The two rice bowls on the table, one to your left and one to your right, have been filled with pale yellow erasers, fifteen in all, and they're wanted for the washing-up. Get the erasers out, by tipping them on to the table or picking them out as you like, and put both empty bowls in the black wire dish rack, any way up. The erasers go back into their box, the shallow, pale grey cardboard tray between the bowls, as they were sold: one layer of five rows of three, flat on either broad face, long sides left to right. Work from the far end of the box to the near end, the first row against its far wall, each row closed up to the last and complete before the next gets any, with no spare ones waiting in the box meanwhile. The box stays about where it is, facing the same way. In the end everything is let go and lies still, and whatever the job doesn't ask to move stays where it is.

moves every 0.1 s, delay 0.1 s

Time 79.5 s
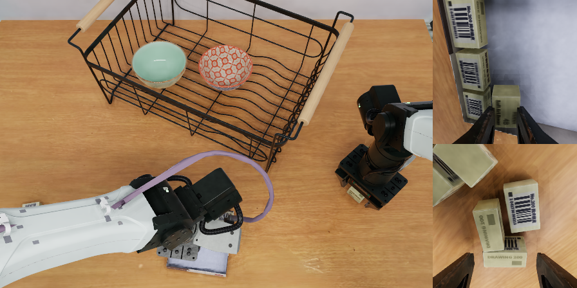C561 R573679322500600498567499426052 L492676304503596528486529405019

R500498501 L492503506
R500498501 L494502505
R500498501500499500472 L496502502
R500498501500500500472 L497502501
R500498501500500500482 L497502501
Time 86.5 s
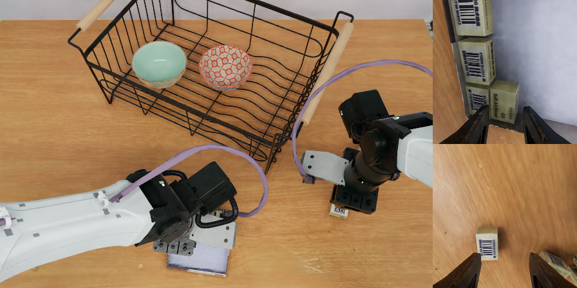C561 R564673319498600507529493596041 L490677306502596528487528405028

R501513492496500498500 L471470499498494499500
R501518491493499498500 L450462500498490498500
R501520490493499497500 L427469501497485497500
R502518491493500498500 L412484495495484499500
R501512493496499498500 L409498490492484501500
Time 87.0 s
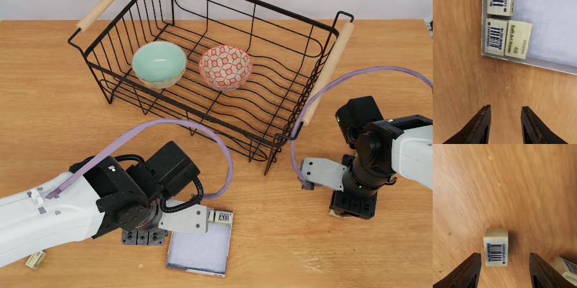C561 R564677317500600502529499596041 L474667307502596527500527404027

R501508495 L412503489491486501500
R500506495 L415501490492487500500
R500505496 L417500490493488499500
R501505496 L418500490493490498514
R501505496 L419501490492491498514
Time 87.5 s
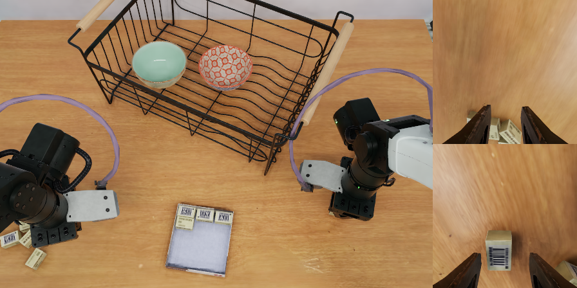C561 R564678316500600500528500596041 L437666304495598519528520406029

R501505496499500499472 L426506490492493498509
R500504497499500499472 L434511491493496497500
R500491498500500499482 L460516495495501497500
R499478500501500499494 L480519501498504497500
R482465488504498499494 L496513506501507498500
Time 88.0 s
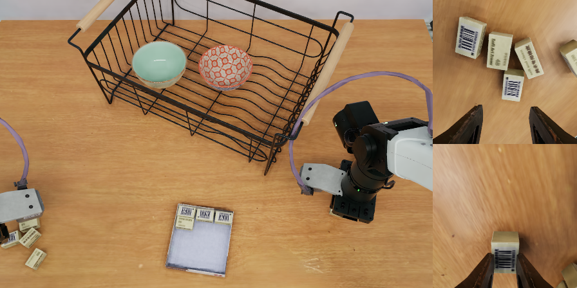C561 R565679315501600498528502596019 L409670299494599508546510412040

R466452477507497500494 L502508506502506498500
R446457465512497500504 L502503505502504499500
R437470457513499500500 L502501504
R433487459512501499500 L502502502
R432498465511504498500 L502501502
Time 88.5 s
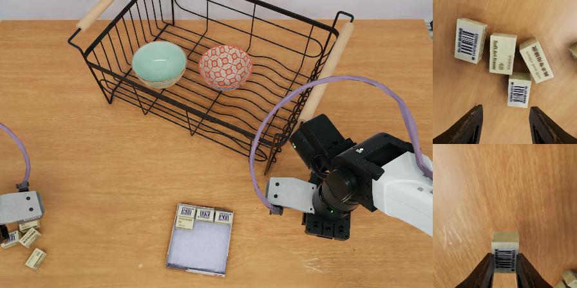C561 R545667304498600509515491599019 L409672300495599510542511410040

R429498490514506499500 L502501501
R423496512517507501500 L502501501
R420494532520507504500
R422494540521505506500
R446500532517504506500
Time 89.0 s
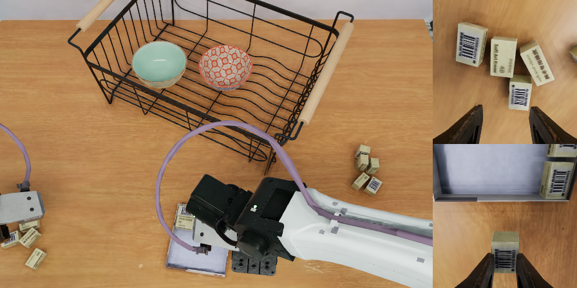C561 R520670296503598518508482598019 L409672301496599511541511409040

R466504525513504505500
R483499518509504505500
R489495514507504504500
R490495513506503503500
R490495512506503503500
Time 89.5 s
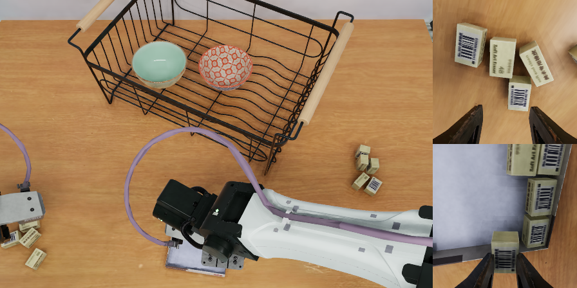C561 R509673301501596527509473596019 L409673301496599510541511409040

R490495512506503503500
R490495512506503503500
R491495511505503503500
R493495508504502503500
R497495504
R500495501
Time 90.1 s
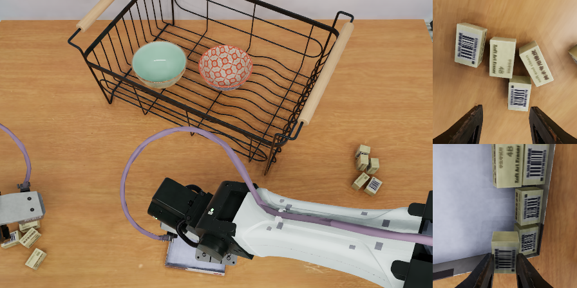C561 R506673304500595532513468594019 L409673301496599510541511409040

R501495499
R501496498
R501496498
R501496498
R501496498
R501496499
R501496499
R500497499
hold
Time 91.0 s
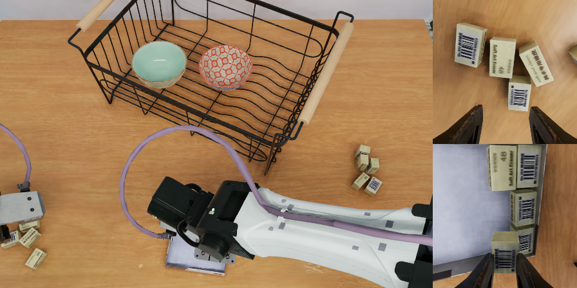C561 R506672304499594533513467594019 L409673301496599510541511409040

hold
R501501499
hold
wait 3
R500504499499499499500 L499504498497500499500
R501507499498499498500 L499508496495501498500
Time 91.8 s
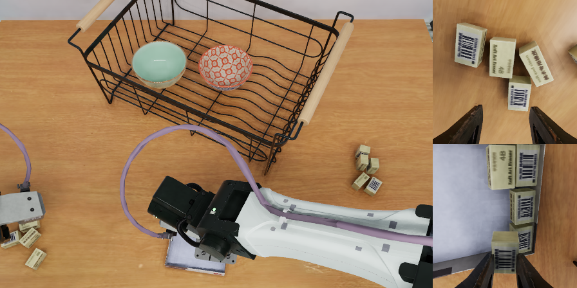C561 R506672304499594533513467594019 L409673301496599510541511409040

R502512498497500497500 L500513494492501498500
R503517497497500495500 L501514494492501497500
R504519497496500495500 L501511495493501498500
R505522497496500494500 L500508496494501498500
R505518498496500495500 L500503499497501499500
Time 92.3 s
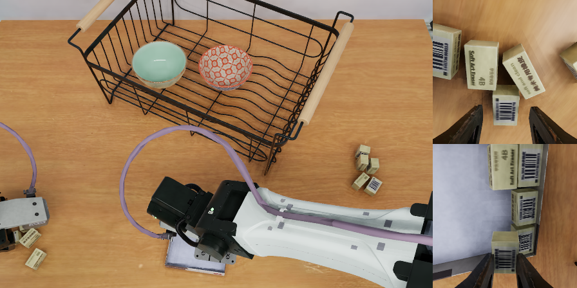C561 R506673304500595532513468594019 L410678298500600500541500409040

R504515500497500496500
R504512502497500497500 L498498503
R504511503498500497500 L498497504
R503511502498499497500 L498497504
R504512502498499497500 L498497504
R504512502498500497500 L498497504
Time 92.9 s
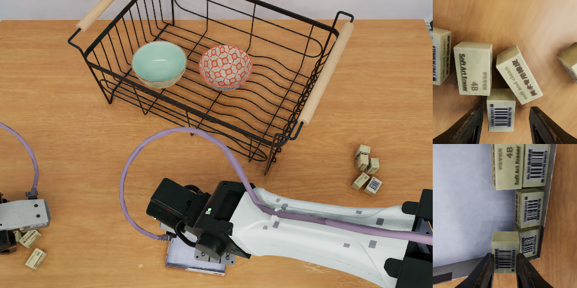C561 R506674304501595532512468594019 L410679297501600497540497409040

R504512502498500497500 L498497503
R504512501498500497500 L498497503
R503512501498500497500 L499498502
R503511501498500497500 L499499501
R502507501
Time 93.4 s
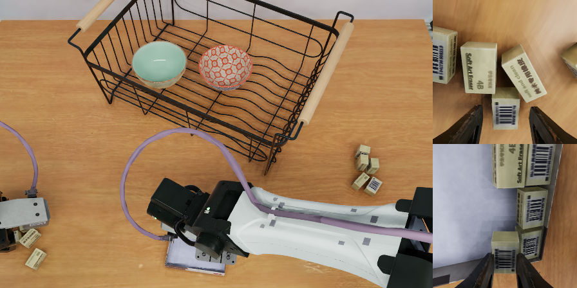C561 R507676304503595531511469594019 L410679298500600498540498408040

R500502500
hold
R498499500
R498498500
hold
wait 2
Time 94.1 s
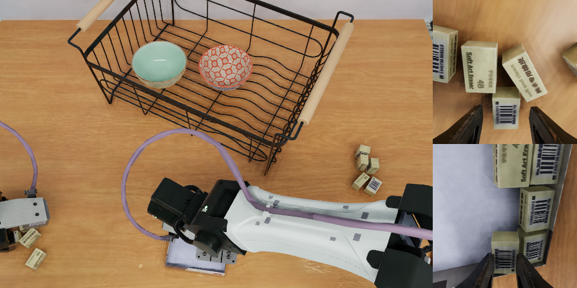C561 R507677304504595530511470595019 L410679298500600498540498408040

hold
hold
R500500500500500500514 L500500500500500500472
R500500500500500500508 L500500500500500500472
R500500500500500501505 L500499500500500500482
L500500500500500500494
